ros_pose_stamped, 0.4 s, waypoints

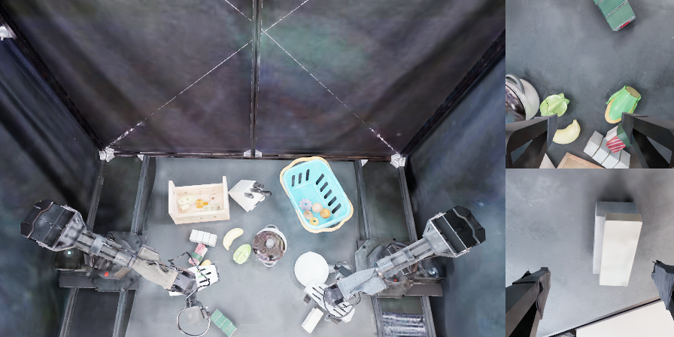R -147 -211 79, -15 15 -98, -57 -82 -4, 64. L -69 135 150, 10 -31 -94, -26 91 -33, 64. Camera -222 9 1248, 43 -1 -90, 2 -100 2
right_pose: {position: {x: -0.1475, y: -0.2107, z: 0.0793}, orientation: {x: -0.949, y: 0.296, z: 0.097, w: 0.051}}
right_gripper: {position: 0.0638}
left_pose: {position: {x: -0.0691, y: 0.1352, z: 0.1503}, orientation: {x: -0.139, y: 0.976, z: -0.165, w: 0.030}}
left_gripper: {position: 0.0638}

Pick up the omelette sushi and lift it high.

right_pose: {position: {x: -0.1472, y: -0.2296, z: 0.0689}, orientation: {x: -0.939, y: 0.329, z: 0.100, w: 0.031}}
left_pose: {position: {x: -0.0754, y: 0.1304, z: 0.1598}, orientation: {x: -0.106, y: 0.981, z: -0.156, w: 0.043}}
